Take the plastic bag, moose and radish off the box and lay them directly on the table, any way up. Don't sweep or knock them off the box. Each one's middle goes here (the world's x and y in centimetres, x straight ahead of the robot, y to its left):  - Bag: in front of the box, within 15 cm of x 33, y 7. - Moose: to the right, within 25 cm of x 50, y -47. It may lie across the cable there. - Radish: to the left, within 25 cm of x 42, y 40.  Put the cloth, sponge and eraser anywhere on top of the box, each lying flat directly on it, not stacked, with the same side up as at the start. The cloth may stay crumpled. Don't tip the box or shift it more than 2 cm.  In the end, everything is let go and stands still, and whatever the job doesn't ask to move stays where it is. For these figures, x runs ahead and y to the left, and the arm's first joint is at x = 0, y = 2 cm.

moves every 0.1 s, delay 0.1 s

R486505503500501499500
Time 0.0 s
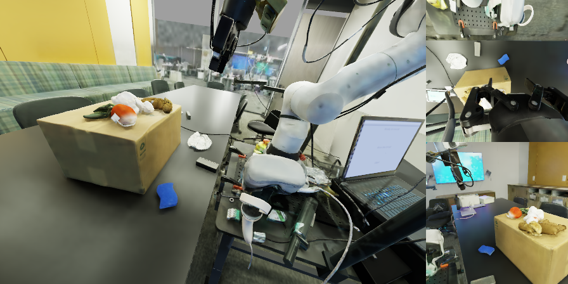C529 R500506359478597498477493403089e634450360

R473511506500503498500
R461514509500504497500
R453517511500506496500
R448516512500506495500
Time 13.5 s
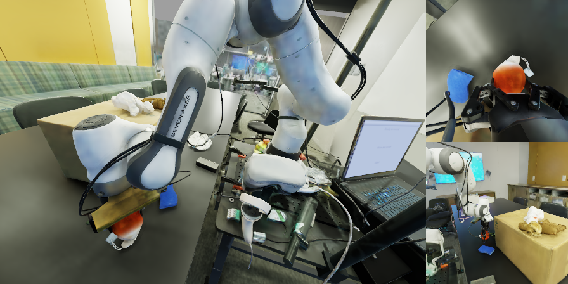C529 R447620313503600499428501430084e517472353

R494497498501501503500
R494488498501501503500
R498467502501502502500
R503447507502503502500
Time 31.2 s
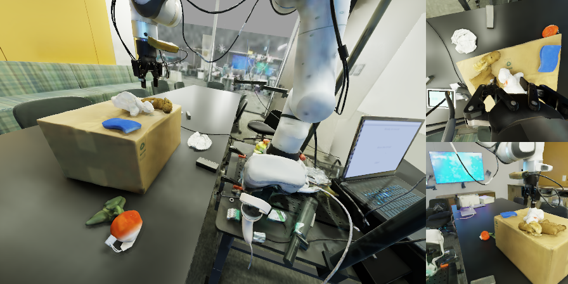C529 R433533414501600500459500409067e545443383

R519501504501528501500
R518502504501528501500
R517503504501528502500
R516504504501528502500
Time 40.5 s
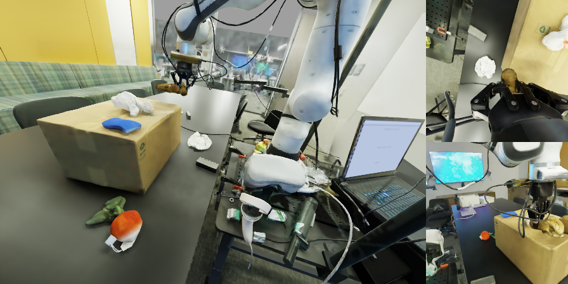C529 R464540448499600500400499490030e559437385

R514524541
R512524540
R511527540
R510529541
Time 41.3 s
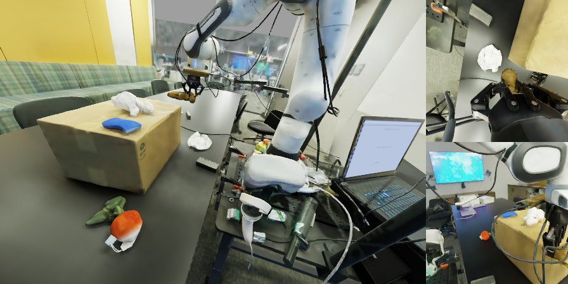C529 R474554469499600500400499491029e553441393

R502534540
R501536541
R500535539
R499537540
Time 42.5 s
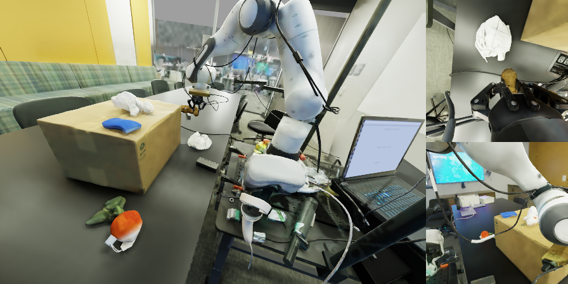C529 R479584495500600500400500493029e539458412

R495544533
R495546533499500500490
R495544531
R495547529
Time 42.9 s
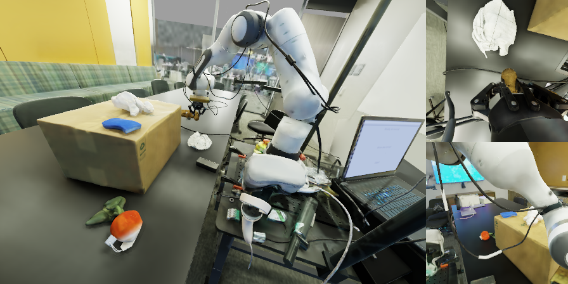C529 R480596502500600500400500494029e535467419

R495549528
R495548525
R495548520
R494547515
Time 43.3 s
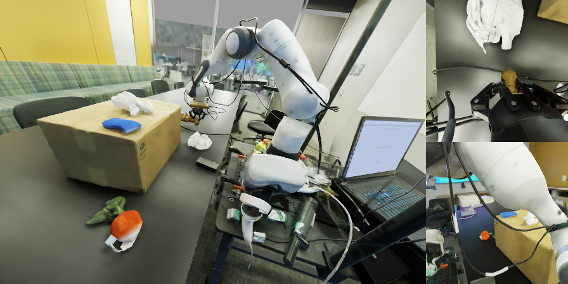C529 R481608508501600500400501495029e533477425

R493540511
R493533508
R493523507500499501540
R494515506500499501540
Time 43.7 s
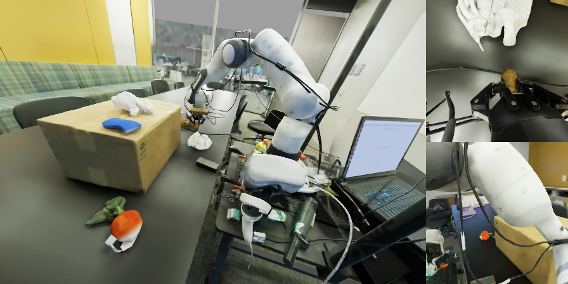C529 R481618509501600500400501494029e531484428

R495509506499499501540
R496506505499499501531
R496496504499499501521
R497487503499499500511
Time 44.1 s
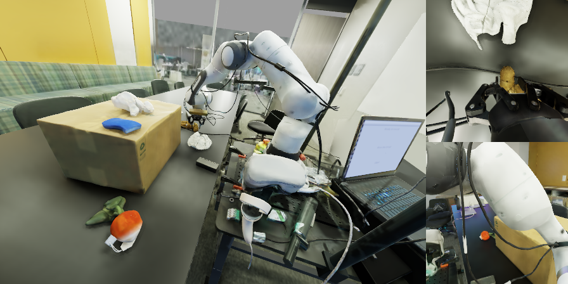C529 R480620510500600501400500495063e531486428

R496466500499493500515
R496446496498487500513
R499453493498489499509
R504467490497492498500
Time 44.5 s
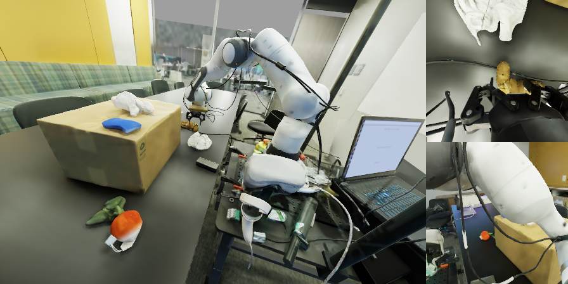C529 R477611512498600502401498489083e532483427

R509485489497495497500
R512499489497496496500
R511505491497497496500
R510505492498497496500
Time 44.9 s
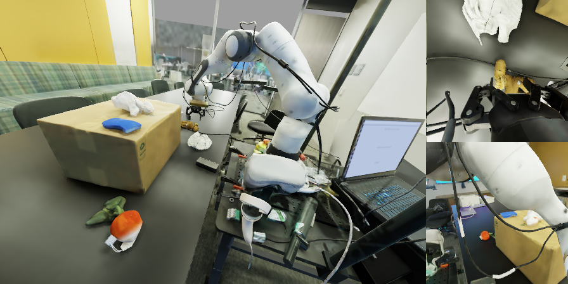C529 R476605512497600502401498486083e533478426

R507502495498498497500
R503499497
R501498499
R500497501
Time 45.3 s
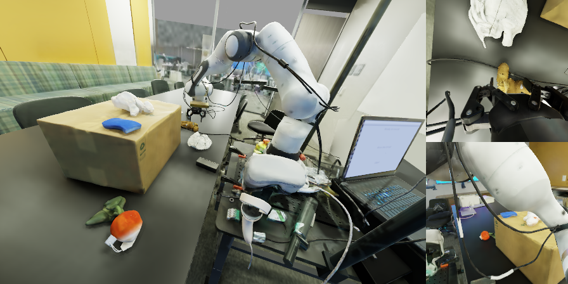C529 R478606510500600500401500483083e533478426

R499497502
R499498502
hold
hold
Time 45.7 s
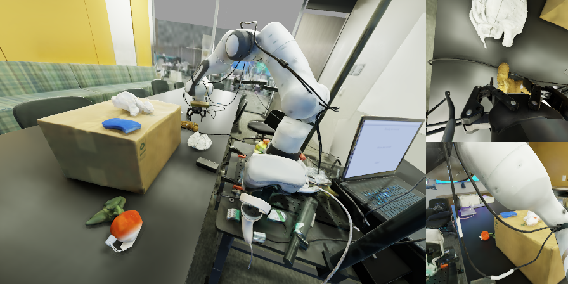C529 R479605510500600499401500484083e533477426

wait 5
R494481494501492500500
R489462486501484500500
R483445476500477500500
R481435468500474500500
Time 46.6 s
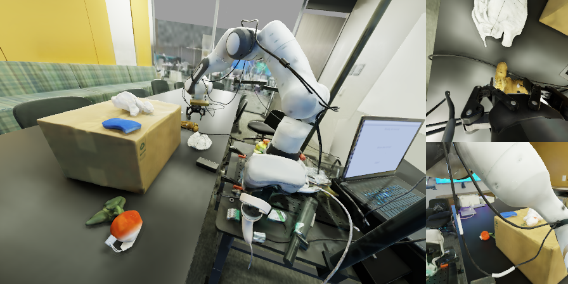C529 R476601509500600500403500475083e534475424

R482434460500473500500
R484437455500473500500
R485443452499472499500
R485447451499472499500
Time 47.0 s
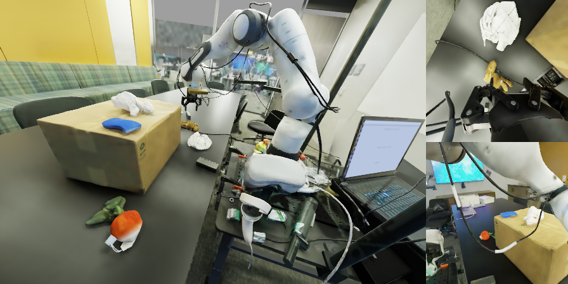C529 R467581500500600500413500450083e537465418

R484451450500472499500
R483453450500472500500
R482456448500472500500
R482458447500472500500
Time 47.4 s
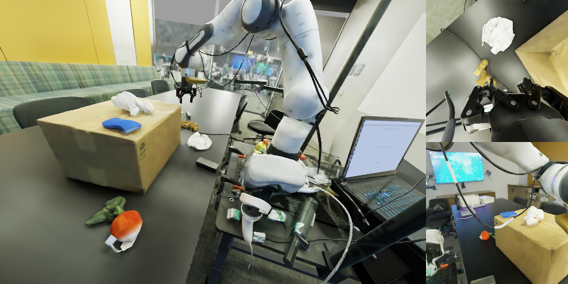C529 R460565487500600500431500428083e540456410

R481460446501472500500
R480462445501472500500
R482468449501475500500
R485474453500477500500
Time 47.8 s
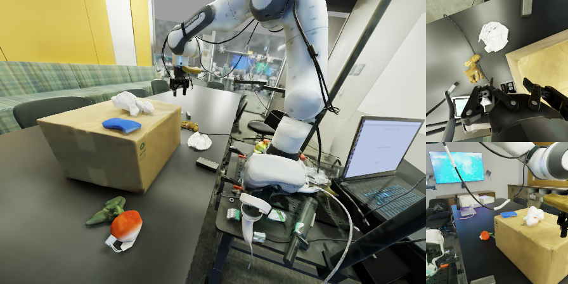C529 R451551472500600500454500411083e542451403

R488479459500480499500
R488483461500481499500
R487484462501481500500
R485484462501481500500
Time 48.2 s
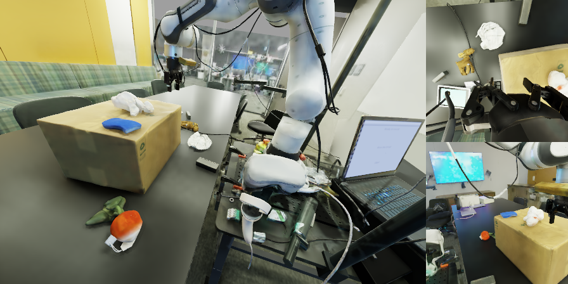C529 R446543459500600499473500404083e544448398

R483485460500481500500
R483485459500481500500
R482486461500481500500
R480487461500481501500
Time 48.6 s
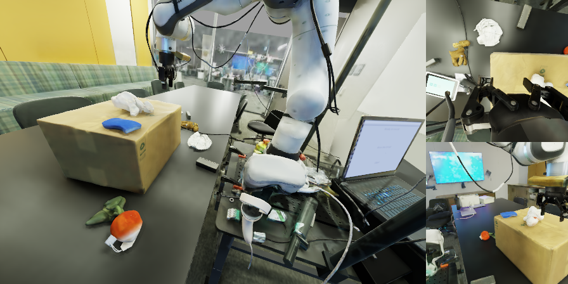C529 R440538447501600500491500400083e544446394

R479489461500481501500
R478491461500481501500
R478494460501481500500
R477496460501481500500
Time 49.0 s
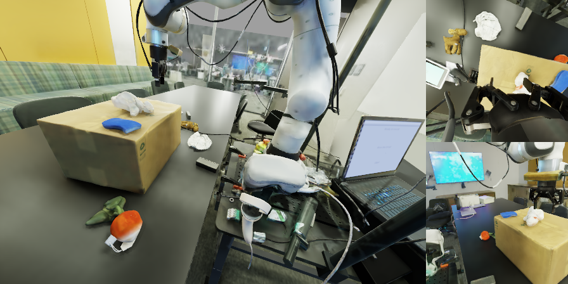C529 R435534435500600499510499401083e543445391

R478498462500482500500
R482500473500486500500
R483503479500488500500
R484506484500490500500
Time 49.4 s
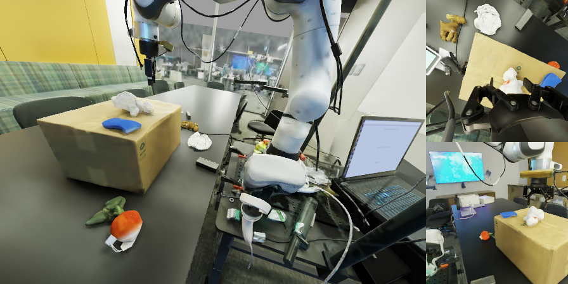C529 R430532423501600500526500404083e542446389

R484508485499491501500
R484509485499492501500
R485508487499493501500
R485507489500493501500
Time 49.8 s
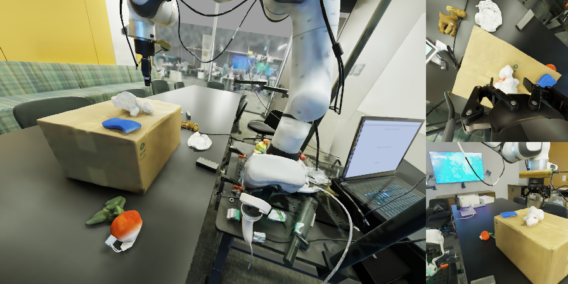C529 R428533418501600500534500406083e541446388

R485507490500494501500
R486507491500494501500
R486507491499495501500
R487507492499495501500
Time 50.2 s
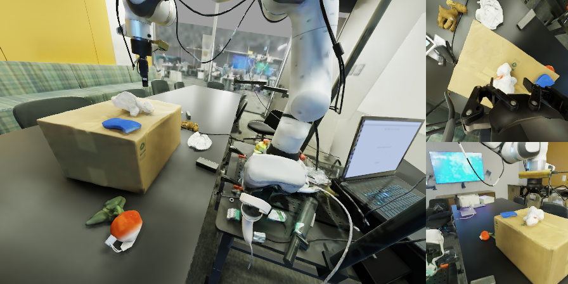C529 R426533415501600501539500408083e540447388

R488506494499496501500
R490506496
R491506498
R491506499
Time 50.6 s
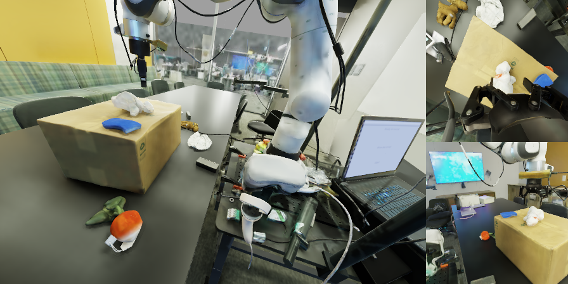C529 R425533414500600500541500409083e540447387

R491506499
R491506499
R492505499
R494504499
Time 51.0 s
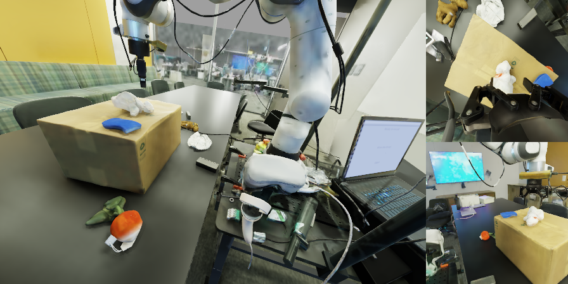C529 R424534414500600500542500409083e539448388

R496502500
R498500501
hold
hold
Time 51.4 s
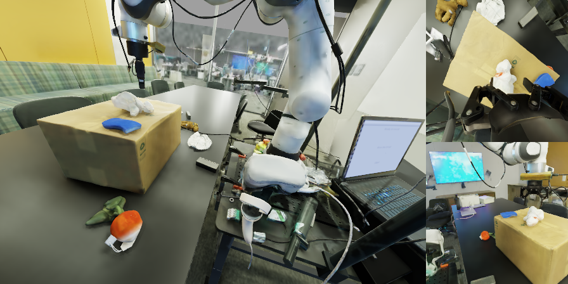C529 R423535414500600500543500409083e538449388

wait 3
R501500498
R502500498
R502500498
R502500499
R502500499
R502500499
R502500499
R502500499
R502500499
R502500499
R503514502
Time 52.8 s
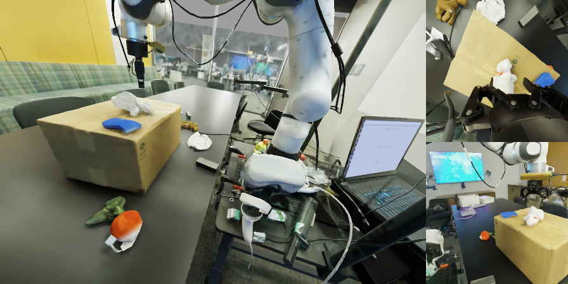C529 R422535414500600500542500409083e538449388

R503527504
R503539505500499499500
R502546505
R500547503
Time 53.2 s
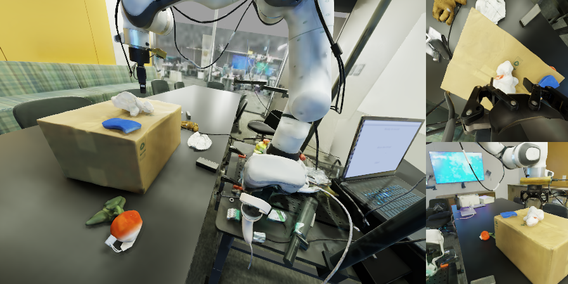C529 R424542414500600500542500409083e537449388

R497547502
R496536502
R496527502
R496515502
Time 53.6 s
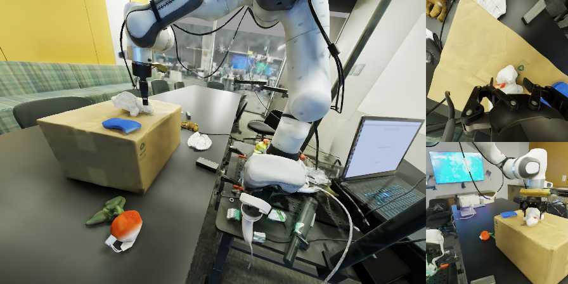C529 R424554415500600498542498409083e535451390

R496508502
R496504502
R496503502
R496504502502498500460
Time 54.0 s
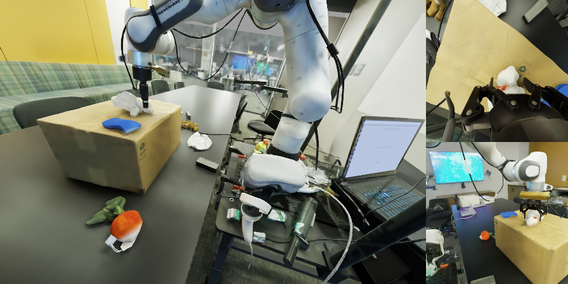C529 R424556415500600498542498409083e534452390

R496504502502498500460
R496504502502499500460
R497504503502499500460
R498503503501500500460
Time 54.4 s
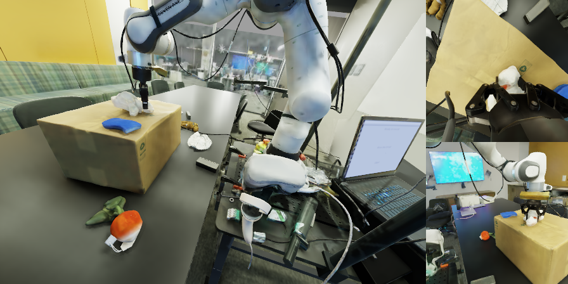C529 R424557415500600499543499410056e534452390

R498502502501500500460
R498494502500501500460
R498486502500501500460
R499470501
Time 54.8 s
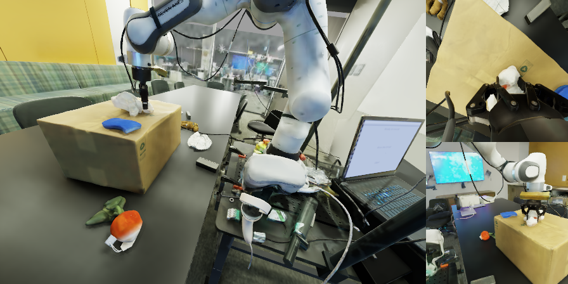C529 R424557415500600500544500410055e534452390

R500455500
R518444493
R535439486499502498490
R535453485
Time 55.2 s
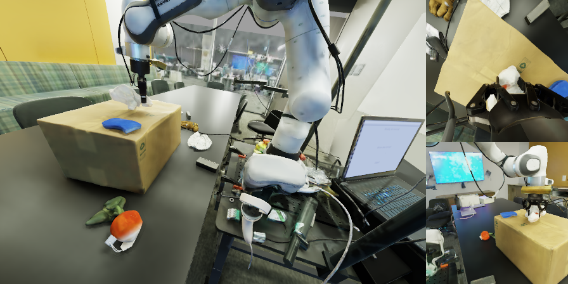C529 R423548416499600501544502410055e536450389

R530469486498502498490
R523485488497502499490
R518496490497502499490
R514499492496502499490
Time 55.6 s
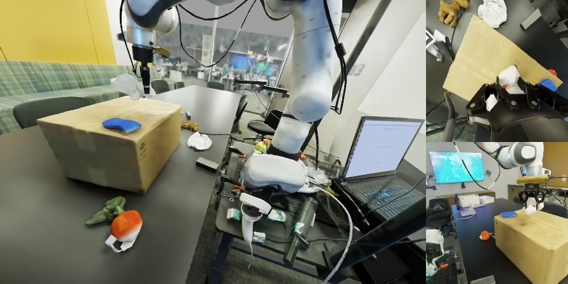C529 R428539414499600503544503410055e542445386

R511497493496502499490
R509495494497502500490
R506493495
R505494496
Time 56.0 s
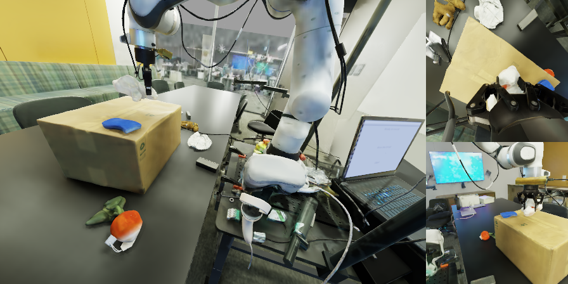C529 R430539413500600500542500409055e543445386

R503497497
hold
hold
R498502501
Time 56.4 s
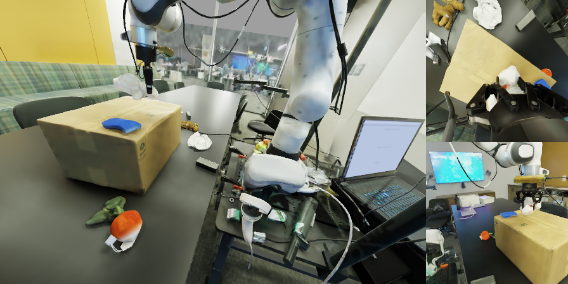C529 R431538412500600500542500409054e545443385

R498502501
R497501501
R497501501
R497501501
R497501501
R497501501
R497501501
R497501501
R497500501
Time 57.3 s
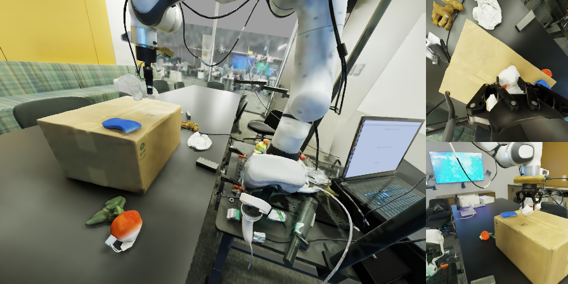C529 R432538412500600500542500409054e544444385

R497499501
R497499501
R498499500
hold
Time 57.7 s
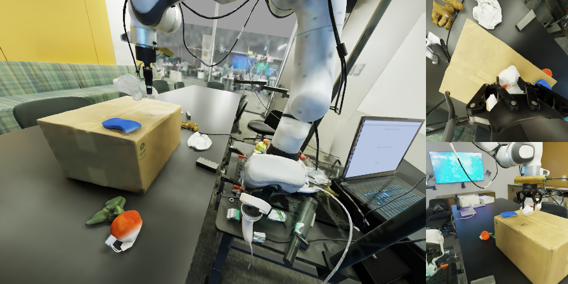C529 R431538412500600500542500409054e544444385

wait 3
R515497494
R528495489500502499490
R539493485
R551492482501504500490
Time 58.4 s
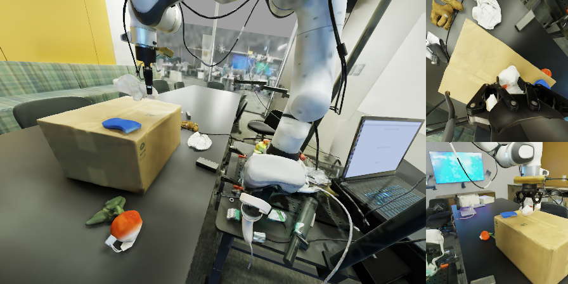C529 R432538411500600499542499409054e545443385

R558493480501505501490
R560495481502506501490
R560499482502506502490
R560503483502507503490
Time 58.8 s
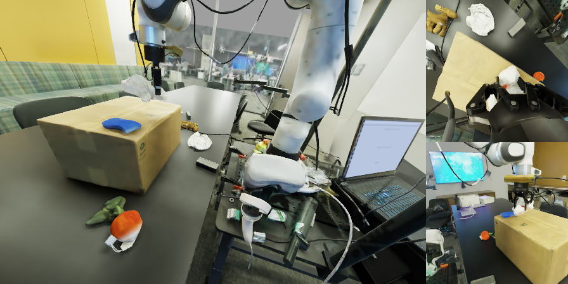C529 R444537406503600498540497408054e554438380

R557505484502507503490
R557508484502508503490
R557509484502508503490
R555510485502508504490
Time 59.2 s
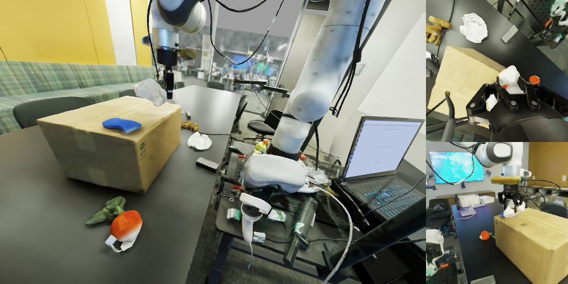C529 R458538401503600498537497407054e565434373

R554513484503507504490
R553516483503507504490
R551517483503507504490
R548522483502508504490
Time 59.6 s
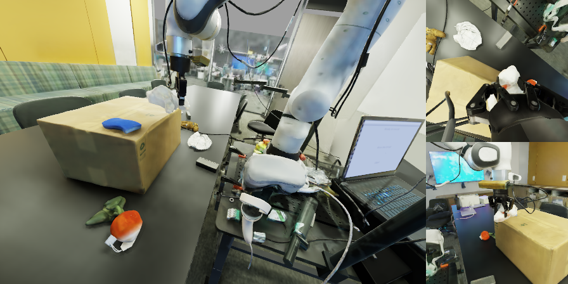C529 R471542396504600498533497406054e576433368

R546526484502508504490
R542528485502507504490
R537534485503507504490
R531538485503507504490
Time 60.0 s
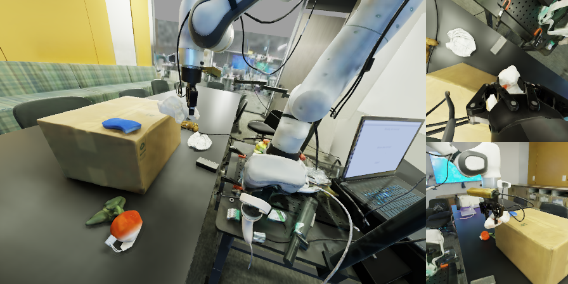C529 R482549392503600498529497404054e583433364

R527539486503507504490
R521542487502507504490
R516544489502508503490
R512545490501507503490
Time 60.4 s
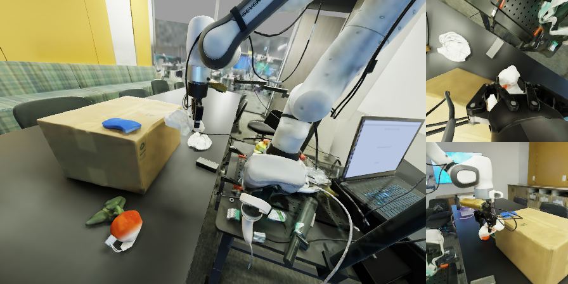C529 R489561387502600499525499403054e584433363

R508548490501507502490
R505551489501507502490
R504550489501507502490
R503551490501507502490
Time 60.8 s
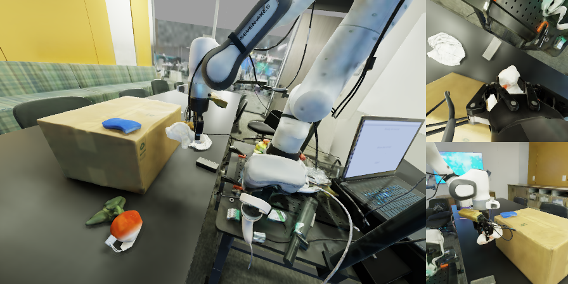C529 R491573384501600499521499402054e577433365

R503551491501507502490
R503550493501506501490
R503551494501506501490
R502552494501506501490
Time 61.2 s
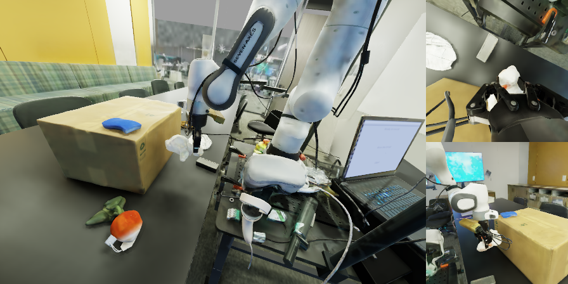C529 R491587381501600499516499401054e563435371

R502550495501506501490
R501551496500506501490
R499551495500506501490
R498550495500505501490
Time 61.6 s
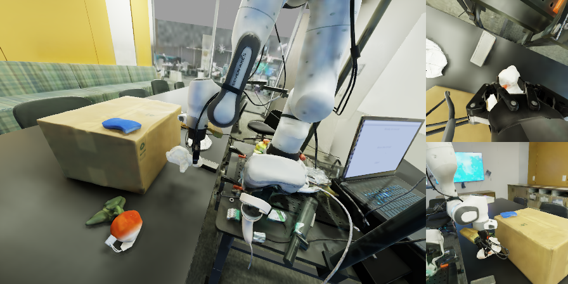C529 R492601380501600500512500401054e549441377

R497548496500504501490
R497546497500504502490
R498538499501503502490
R498530500
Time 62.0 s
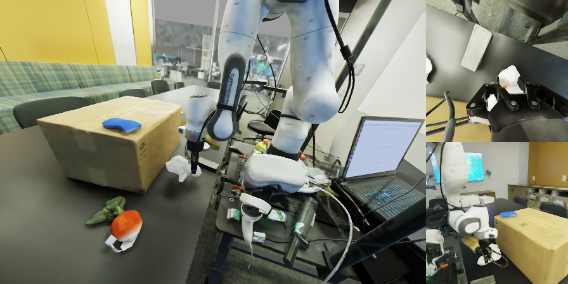C529 R492615378502600499508499400054e535449379

R499519500501501502530
R498510500501501502530
R499503501501501502530
R499499501501501502521
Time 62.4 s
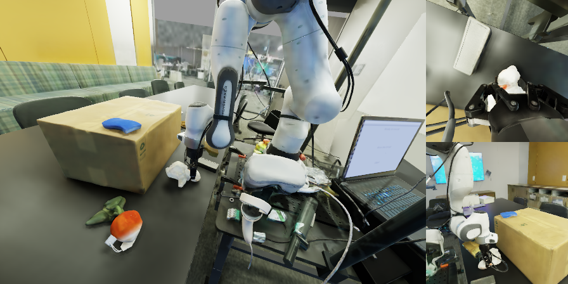C529 R492622378502600500508499400067e528455378

R500488501500501502512
R501478501
R503456502500504502492
R506436502500507501492
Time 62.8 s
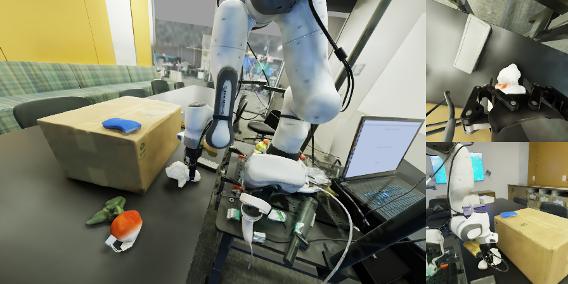C529 R490621378501600499508499400083e530454378

R519426511501512500494
R532423521502517500500
R534442520502514500500
R541462526502512500500
